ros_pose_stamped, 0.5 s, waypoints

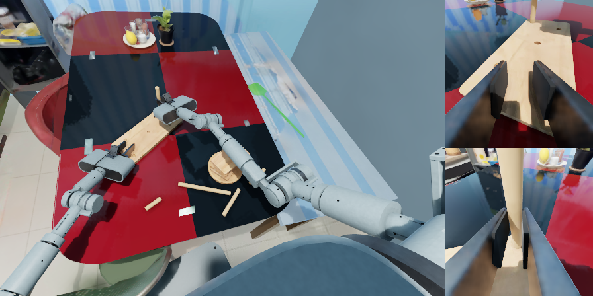R 846 -182 96, 87 21 -45, 24 -97 0, 14. L 709 6 34, 68 -60 -43, -66 -75 -1, 30. Base. Head -29 60. Camera 168 -27 812, 42 -35 -84, -46 -88 14
right_pose: {position: {x: 0.8464, y: -0.1819, z: 0.0958}, orientation: {x: -0.844, y: -0.102, z: -0.523, w: 0.062}}
right_gripper: {position: 0.0140}
left_pose: {position: {x: 0.7091, y: 0.0061, z: 0.0337}, orientation: {x: 0.791, y: -0.302, z: 0.498, w: 0.186}}
left_gripper: {position: 0.0301}
base: {forward: 0.0000, left: 0.0000, turn_left: 0.000}
head: {pan: -0.504, tilt: 1.048}

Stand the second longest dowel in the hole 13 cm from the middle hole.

right_pose: {position: {x: 0.8401, y: -0.1850, z: 0.0939}, orientation: {x: -0.847, y: -0.103, z: -0.518, w: 0.060}}
right_gripper: {position: 0.0440}
left_pose: {position: {x: 0.7071, y: 0.0063, z: 0.0338}, orientation: {x: 0.793, y: -0.303, z: 0.495, w: 0.186}}
left_gripper: {position: 0.0307}
head: {pan: -0.502, tilt: 1.047}
